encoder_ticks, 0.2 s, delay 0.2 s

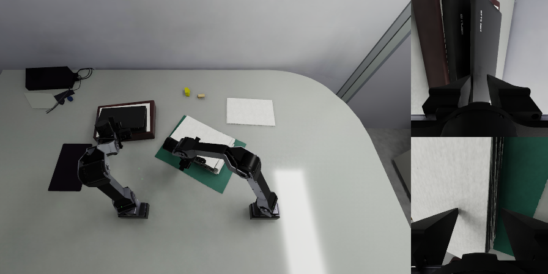R joints 62 119 84 -47 24 0, 257 36 83, 42 -9 -90, -78 47 -42, 63. L joints 21 93 35 25 10 96, 396 406 116, 83 12 -54, 53 9 84, 26. Camera -198 -16 1028, 50 -1 -86, 0 -100 1
2749,3403,3001,1508,2323,2048,63,2289,3105,2441,2336,2165,3145,26

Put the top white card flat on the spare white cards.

2796,3420,3018,1487,2328,2098,63,2287,3064,2436,2234,2162,3161,28
